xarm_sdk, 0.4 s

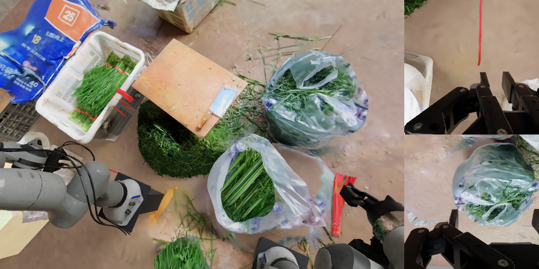R 344 -446 788, 48 -1 -88, 0 100 -1, 88. L 20 776 432, 1 -3 -100, -100 -1 -1, 22. Camera 213 -133 1444, 19 25 -95, 37 -91 -17
right.set_servo_cartesian([344.1, -446.5, 787.7, -179.3, 28.8, -179.6])
right.set_gripper_position(850)
left.set_servo_cartesian([19.7, 775.9, 432.1, -179.3, -1.6, -89.7])
left.set_gripper_position(217)

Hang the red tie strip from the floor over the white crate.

left.set_servo_cartesian([-7.5, 764.6, 436.0, -179.6, -0.2, -89.7])
left.set_gripper_position(211)
